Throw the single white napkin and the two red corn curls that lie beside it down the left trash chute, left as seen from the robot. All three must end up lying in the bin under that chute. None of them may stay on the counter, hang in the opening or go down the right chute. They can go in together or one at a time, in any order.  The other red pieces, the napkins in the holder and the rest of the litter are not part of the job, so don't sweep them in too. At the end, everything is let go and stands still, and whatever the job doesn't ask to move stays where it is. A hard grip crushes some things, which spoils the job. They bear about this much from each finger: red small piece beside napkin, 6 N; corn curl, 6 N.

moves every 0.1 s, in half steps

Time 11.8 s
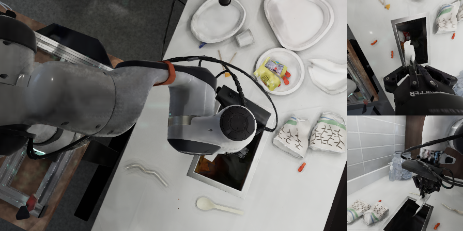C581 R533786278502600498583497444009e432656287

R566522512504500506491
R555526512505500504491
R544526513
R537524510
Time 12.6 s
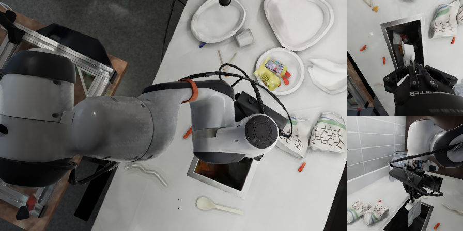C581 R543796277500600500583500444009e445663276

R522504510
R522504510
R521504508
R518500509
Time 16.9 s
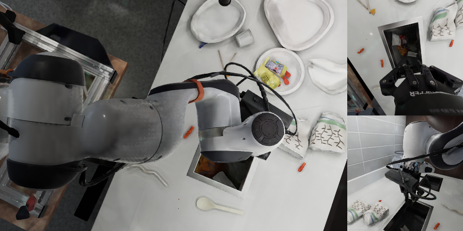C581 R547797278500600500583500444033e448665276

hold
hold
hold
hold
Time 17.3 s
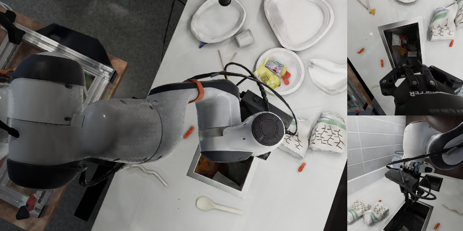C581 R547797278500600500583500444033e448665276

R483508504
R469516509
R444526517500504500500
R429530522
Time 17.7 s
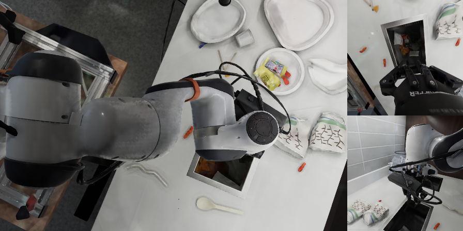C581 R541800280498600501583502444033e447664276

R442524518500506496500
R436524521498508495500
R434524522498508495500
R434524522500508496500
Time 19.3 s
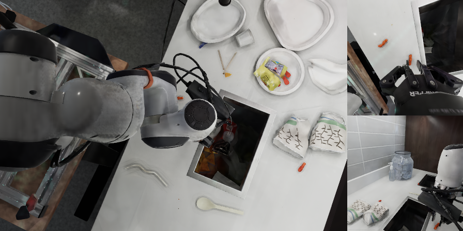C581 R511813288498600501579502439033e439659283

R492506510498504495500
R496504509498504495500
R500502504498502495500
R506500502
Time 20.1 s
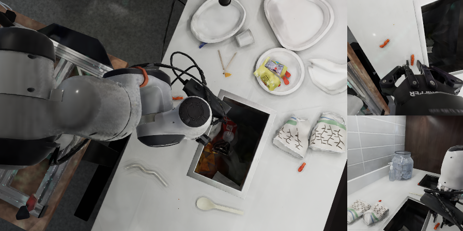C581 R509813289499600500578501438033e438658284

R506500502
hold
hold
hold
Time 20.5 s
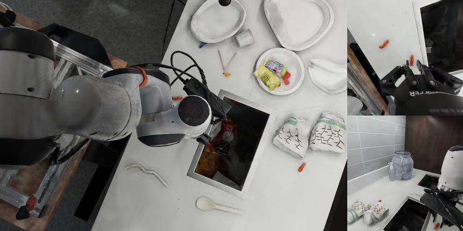C581 R510813290500600500578500438033e438658284

hold
R502510501
R502514501
R503520503
R504526506
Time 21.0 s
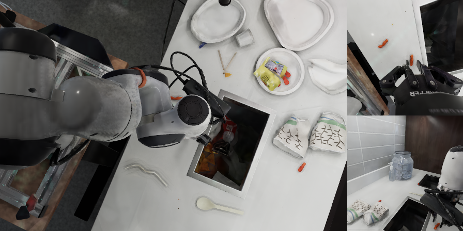C581 R510814289501600498578499438033e439659284

R506530507
R506530507504502501500
R508524507
R511518506
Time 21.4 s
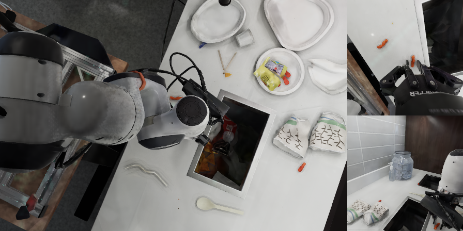C581 R509816289500600499578499437033e441660282

R511512504
R513510505
R514508503
R513508505
R512508502
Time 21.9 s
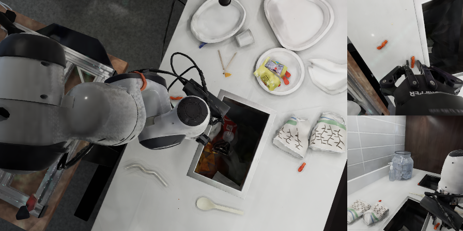C581 R510817290501600499578499437033e442660282

R507508503
R504506501
hold
hold
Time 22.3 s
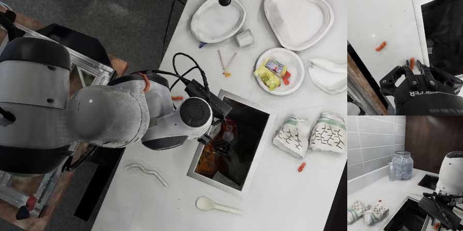C581 R511818290500600500578500437033e443661281

hold
hold
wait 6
R496498499500500500477
R496498499500500500477
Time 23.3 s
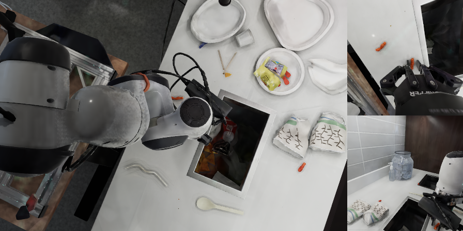C581 R511818290500600500578500437025e443661281

R496498499500500500479
R496500499500500500490
R496500499
R496500499
R496500499
R496500499
R496500499
R496500499
R496500499
R499482497
R501464496500496500500
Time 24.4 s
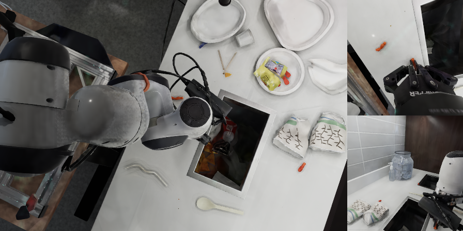C581 R511817290500600500578500437010e443661281

R518456492500480500500
R534450485500466500500
R548458480498456499500
R562470479500452500500
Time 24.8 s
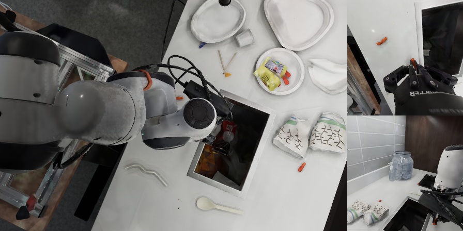C581 R514812288500600499586499450010e440659282

R569480481502450501500
R573488483502448501500
R577496484504448501500
R579500485504446501500
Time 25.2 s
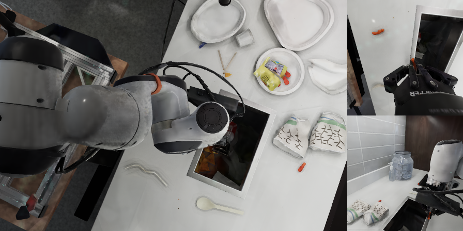C581 R520810284501600498595499470010e441660281

R563504492504462501500
R560504493504464501500
R558504494504466501500
R556502494504466501500
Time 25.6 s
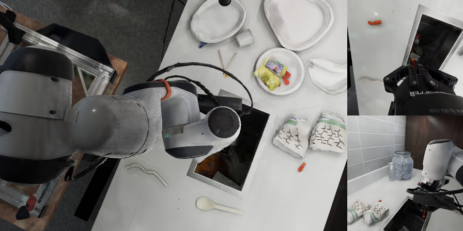C581 R527810282501600499599499490010e444662277

R548502497504474501500
R544502497504478501500
R541502499504480501500
R541500499504480501500
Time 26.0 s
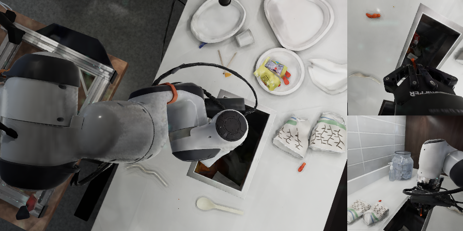C581 R530810280500600499600500500010e446664275

R541500499502480501500
R542500497502480501500
R539500498502480501500
R534500500504484501500
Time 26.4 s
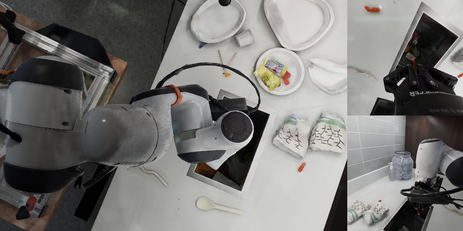C581 R533810279500600498600500508010e448665274

R529500502504490501500
R525500503504494501500
R522500504504494500500
R521500506
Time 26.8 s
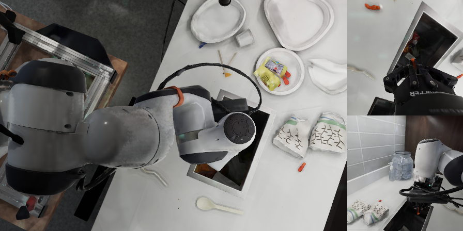C581 R534810279500600499599500510010e448665273

R519498505
R518500505
R512500502
R508502501
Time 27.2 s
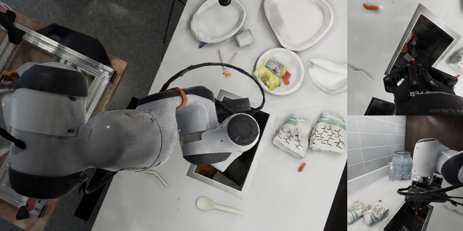C581 R536810280500600500599500512010e449666272

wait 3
R496498500
R496498499
R496498499
R496498499
R496498499
R496498499
R496498499
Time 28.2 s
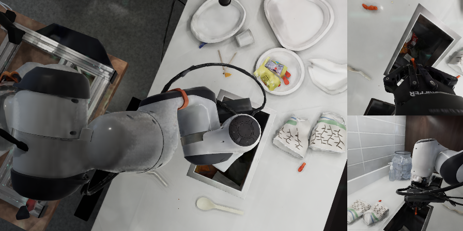C581 R537810280500600501599500512010e450667271

R496498499497502501523
R496498499497502501523
R498498499498502499521
R498496499498502499511
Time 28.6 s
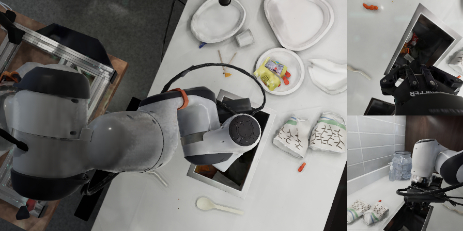C581 R537810280500600501599500513032e450667271

hold
hold
hold
hold
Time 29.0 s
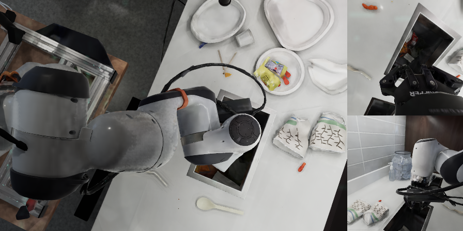C581 R537810280500600500599500512033e449667272

hold
hold
hold
hold
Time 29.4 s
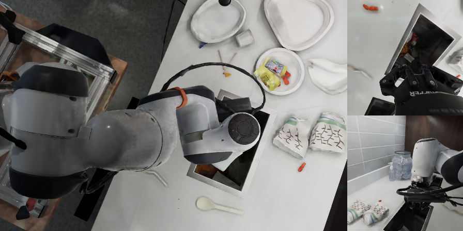C581 R536809280500600500599500512033e449666272

R489502513500486500500
R476502523500470500500
R465502536500458500500
R460498543501450498500
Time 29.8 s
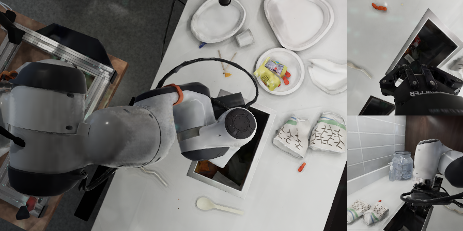C581 R533810283498600499597502524033e448665273

R459496546503446497500
R459496544503446497500
R458496542503446497500
R459496540504446495500
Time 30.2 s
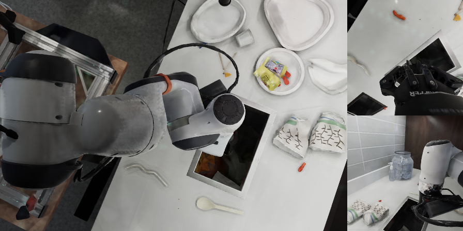C581 R526810290498600499588503548033e445663276

R461496541504444495500
R462494539504444495500
R462494539504444495500
R462494539504446495500
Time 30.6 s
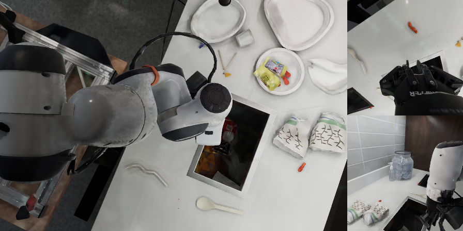C581 R519810297498600499571502570033e442661279

R462496539504446495500
R463496541504446495500
R465496542504446495500
R465496542504446495500
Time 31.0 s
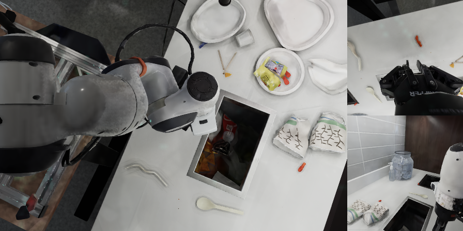C581 R512811303498600499550502586033e440659282

R467498541504446495500
R467500541504446495500
R480498529504462495500
R484500526504464495500
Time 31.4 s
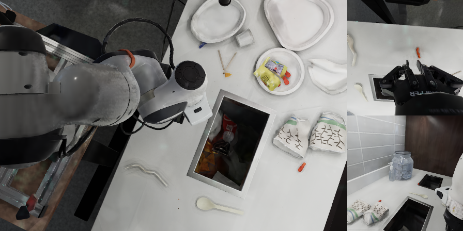C581 R505812309498600498529503596033e437658284

R489500524504466495500
R490500526504466495500
R497498520504474495500
R499498519507478494500
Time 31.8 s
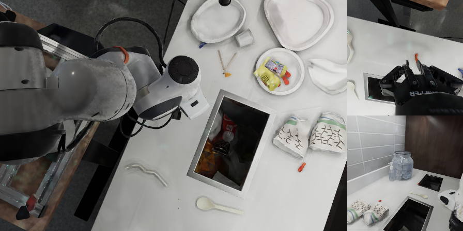C581 R502813312497600498516503599033e437658285

R504498517507478494500
R502500516507478494500
R502500518504478495500
R503500520504480495500
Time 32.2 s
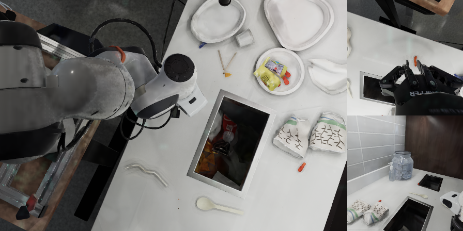C581 R500813313498600497507503600033e437657286

R502500522506480496500
R507498522506484496500
R510498519507488494500
R513496516507492494500
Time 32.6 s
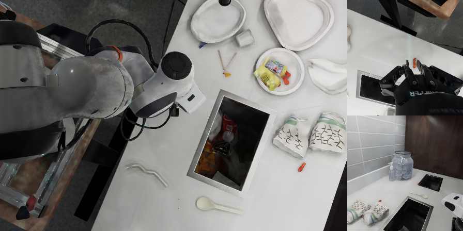C581 R498814314498600497502503600033e437657286

R516496515507494494500
R516496515506494496500
R517496513506494496500
R513496511505496498500
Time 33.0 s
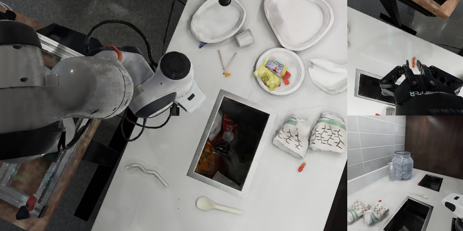C581 R499813315499600498500502600033e437657286

R510498508
R507498505
R506500502
R506500502
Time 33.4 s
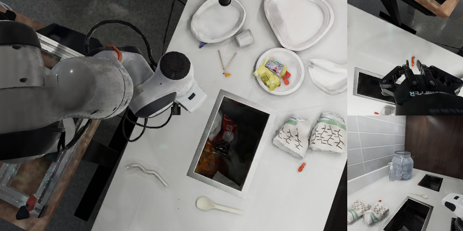C581 R500813315500600499499501600033e436657286

R503502503
R502502505
R500502504
R500502504
